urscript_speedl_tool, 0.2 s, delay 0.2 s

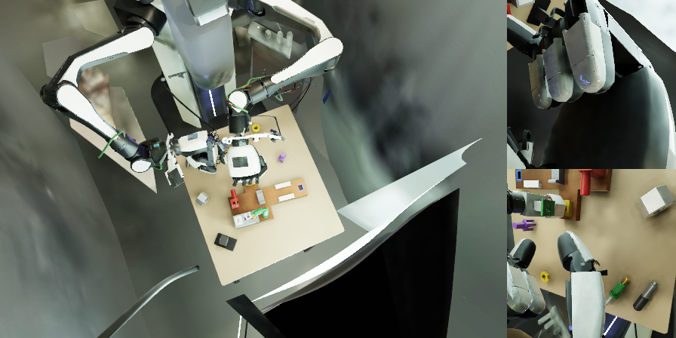R -105 1314 396, 51 86 8, -76 50 -42, 25, tips 43 99 65, 46 48 71, 22 75 5, 35 74 -9, 46 75 -28. L -13 1303 377, -32 95 -2, 5 -1 -100, 14, tips 39 -94 70, 39 -52 72, 22 -73 14, 36 -74 -2, 51 -73 -16. Camera 1452, 0 96 28, 100 0 0

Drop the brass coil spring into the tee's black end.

speedl(in_tool([0.000, 0.000, 0.000, 0.00, 0.00, 0.00]), a=5) # right
rq_move(173) # right
set_thumb([0.000, 0.000, 0.000]) # right
set_index([0.000, 0.000, 0.000]) # right
set_middle([0.000, 0.000, 0.000]) # right
set_ring([0.000, 0.000, 0.000]) # right
set_little([0.000, 0.000, 0.000]) # right
speedl(in_tool([0.000, 0.000, 0.000, 0.00, 0.00, 0.00]), a=5) # left
rq_move(244) # left
set_thumb([0.000, 0.000, 0.000]) # left
set_index([0.000, 0.000, 0.000]) # left
set_middle([0.000, 0.000, 0.000]) # left
set_ring([0.000, 0.000, 0.000]) # left
set_little([0.000, 0.000, 0.000]) # left
